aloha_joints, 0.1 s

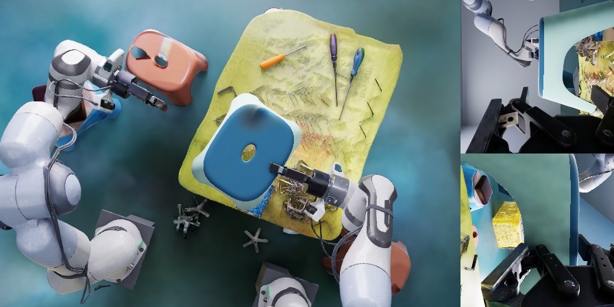R joints 1 4 -8 -146 86 87 -61, 413 -81 282, 2 100 0, -1 0 100, 46. L joints 44 28 -19 -114 -56 74 52, 472 268 275, -17 -99 0, -1 0 -100, 88. Camera 410 51 1592, 0 0 -100, 33 -94 0
[0.767, 0.487, -0.335, -1.989, -0.981, 1.286, 0.914, 1.00, 0.019, 0.072, -0.140, -2.553, 1.497, 1.523, -1.061, 0.53]

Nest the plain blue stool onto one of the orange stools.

[0.768, 0.484, -0.338, -1.994, -0.982, 1.288, 0.915, 1.00, 0.020, 0.111, -0.139, -2.522, 1.455, 1.494, -1.065, 0.07]
